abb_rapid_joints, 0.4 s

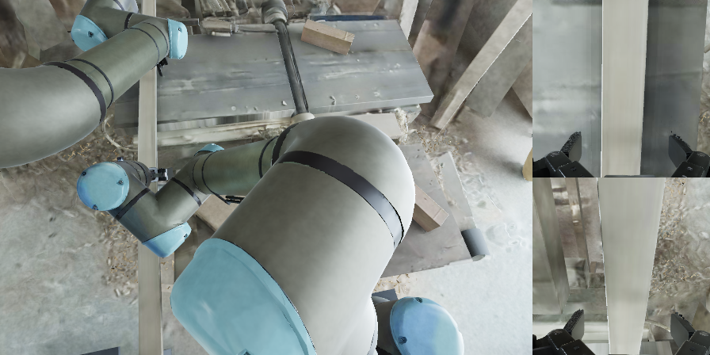R joints 132 -54 110 -168 -111 41, 464 161 45, 50 -2 -86, 4 100 1, 87. L joints 69 -37 63 -120 -90 -18, 803 150 40, 6 -1 -100, 4 100 0, 88. Camera 66 1 799, 41 -17 -90, -19 -98 10
T_ROB_R: MoveAbsJ [131.8,-54.4,109.7,-168.3,-110.8,40.8], vmax, fine, tool0;
T_ROB_R: g_MoveTo 87.2;
T_ROB_L: MoveAbsJ [69.3,-37.4,63.0,-119.6,-89.7,-17.7], vmax, fine, tool0;
T_ROB_L: g_MoveTo 87.6;

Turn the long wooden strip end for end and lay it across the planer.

T_ROB_R: MoveAbsJ [132.2,-53.2,109.3,-168.4,-111.5,41.5], vmax, fine, tool0;
T_ROB_R: g_MoveTo 87.6;
T_ROB_L: MoveAbsJ [69.1,-36.6,63.0,-120.0,-89.4,-17.3], vmax, fine, tool0;
T_ROB_L: g_MoveTo 87.5;
